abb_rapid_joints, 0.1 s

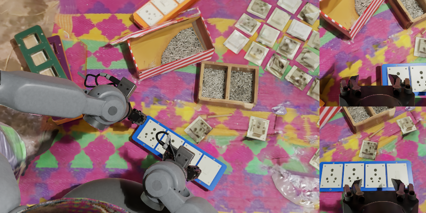R joints -37 75 -47 95 89 -13 80, 334 44 133, 41 0 -91, 0 -100 0, 70. L joints 22 -32 56 -100 -106 19 -45, 373 260 119, 28 0 -96, 0 -100 0, 70. Camera 118 -9 1304, 25 17 -95, 55 -83 0
T_ROB_R: MoveAbsJ [-37.3,75.3,-47.2,94.7,89.4,-12.5,79.7], vmax, fine, tool0;
T_ROB_R: g_MoveTo 69.8;
T_ROB_L: MoveAbsJ [22.2,-32.0,56.1,-99.6,-105.9,18.7,-44.9], vmax, fine, tool0;
T_ROB_L: g_MoveTo 69.6;

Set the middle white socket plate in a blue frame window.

Stop;
